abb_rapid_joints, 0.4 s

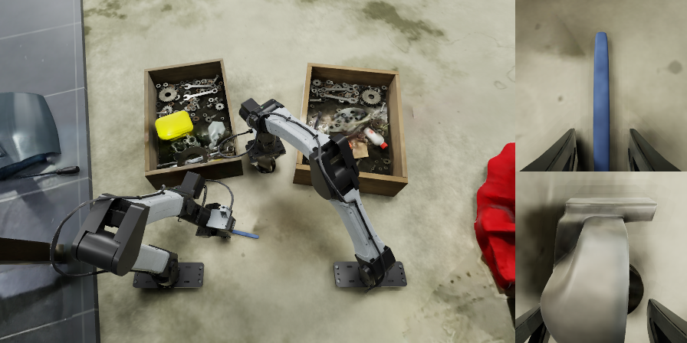R joints 38 140 123 -73 -2 19, 372 6 42, -1 3 -100, 32 -95 -3, 71. L joints -18 83 24 -25 43 83, 136 124 13, -16 -67 -72, -97 23 0, 38. Camera -125 15 916, 46 2 -89, 0 -100 -2
T_ROB_R: MoveAbsJ [37.8,139.8,122.8,-72.5,-1.6,19.1], vmax, fine, tool0;
T_ROB_R: g_MoveTo 70.7;
T_ROB_L: MoveAbsJ [-18.2,83.4,23.5,-25.3,43.5,83.5], vmax, fine, tool0;
T_ROB_L: g_MoveTo 37.9;

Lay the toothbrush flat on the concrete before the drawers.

T_ROB_R: MoveAbsJ [38.1,136.0,122.9,-74.8,0.6,19.5], vmax, fine, tool0;
T_ROB_R: g_MoveTo 71.6;
T_ROB_L: MoveAbsJ [-18.5,72.6,30.0,-42.7,41.0,81.6], vmax, fine, tool0;
T_ROB_L: g_MoveTo 51.0;
